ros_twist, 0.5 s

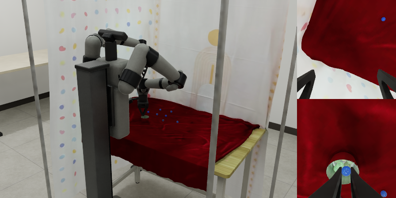R 325 84 51, 0 0 -100, 71 70 0, 12. L 532 258 228, 1 1 -100, -82 -57 -1, 89. Camera -1074 -1114 825, 73 60 -34, 64 -77 0

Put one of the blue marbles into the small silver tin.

right_twist: {linear: {x: 0.009, y: -0.019, z: 0.014}, angular: {x: -0.01, y: 0.00, z: 0.00}}
right_gripper: {position: 0.027}
left_twist: {linear: {x: 0.000, y: 0.000, z: 0.000}, angular: {x: 0.00, y: 0.00, z: 0.00}}
left_gripper: {position: 0.089}
